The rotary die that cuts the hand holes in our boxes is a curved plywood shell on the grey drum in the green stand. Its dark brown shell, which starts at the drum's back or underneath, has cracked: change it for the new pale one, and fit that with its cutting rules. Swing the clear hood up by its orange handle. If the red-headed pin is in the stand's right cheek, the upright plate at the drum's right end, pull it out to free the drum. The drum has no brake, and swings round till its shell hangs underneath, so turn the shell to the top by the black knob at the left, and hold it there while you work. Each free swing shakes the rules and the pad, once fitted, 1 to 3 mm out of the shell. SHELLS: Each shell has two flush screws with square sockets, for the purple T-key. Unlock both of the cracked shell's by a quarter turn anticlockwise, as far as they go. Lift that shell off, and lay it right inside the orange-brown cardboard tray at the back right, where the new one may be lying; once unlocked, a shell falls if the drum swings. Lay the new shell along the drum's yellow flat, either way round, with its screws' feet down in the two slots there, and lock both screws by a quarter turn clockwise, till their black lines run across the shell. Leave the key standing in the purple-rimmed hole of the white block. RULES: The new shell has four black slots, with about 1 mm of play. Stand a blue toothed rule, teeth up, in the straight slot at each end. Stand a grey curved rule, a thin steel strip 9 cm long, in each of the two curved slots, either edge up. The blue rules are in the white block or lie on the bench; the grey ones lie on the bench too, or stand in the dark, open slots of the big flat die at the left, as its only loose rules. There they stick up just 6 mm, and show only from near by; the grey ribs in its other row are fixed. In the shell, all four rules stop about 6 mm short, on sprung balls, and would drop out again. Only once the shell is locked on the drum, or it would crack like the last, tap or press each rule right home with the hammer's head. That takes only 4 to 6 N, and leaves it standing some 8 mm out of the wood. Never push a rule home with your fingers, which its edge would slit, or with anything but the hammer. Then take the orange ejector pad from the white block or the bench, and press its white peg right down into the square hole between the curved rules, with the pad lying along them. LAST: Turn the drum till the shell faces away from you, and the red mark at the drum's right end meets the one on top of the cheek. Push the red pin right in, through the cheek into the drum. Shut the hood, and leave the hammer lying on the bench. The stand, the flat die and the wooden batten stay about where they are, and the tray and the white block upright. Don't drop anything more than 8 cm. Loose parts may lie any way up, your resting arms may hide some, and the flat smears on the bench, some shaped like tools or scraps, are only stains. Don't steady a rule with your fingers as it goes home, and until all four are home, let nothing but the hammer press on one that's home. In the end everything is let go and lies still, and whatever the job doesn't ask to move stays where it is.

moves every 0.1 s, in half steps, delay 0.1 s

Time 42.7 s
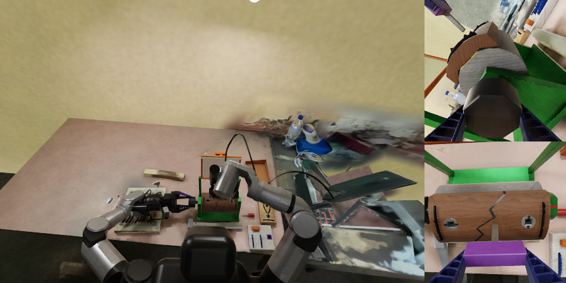C545 R519712365499594533600501499060e575652317 L482744375600499499500589455054e389711320

R525504499
R527506500
R526506502
R520504501
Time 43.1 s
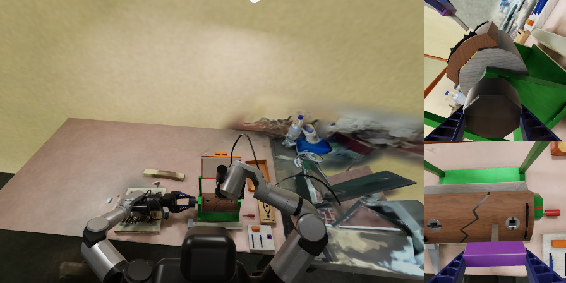C545 R524713365499594533600501499060e579654315 L482744375600499499500589455054e389711320

R515502501
R513502500
R512504499
R512504499
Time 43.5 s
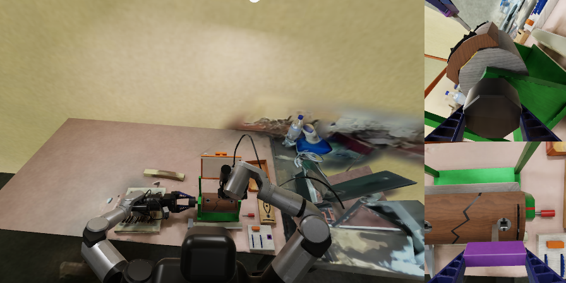C545 R527714365499594533600501499060e582654314 L482744375600499499500589455054e389711320

R512502499
R511502501
R506502501
hold
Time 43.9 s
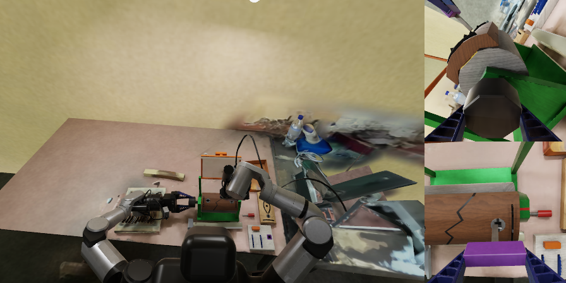C545 R529714365500594533600501499060e583655314 L482744375600499499500589455054e389711320

hold
hold
R503504499501500503490
R505508498
R505506498
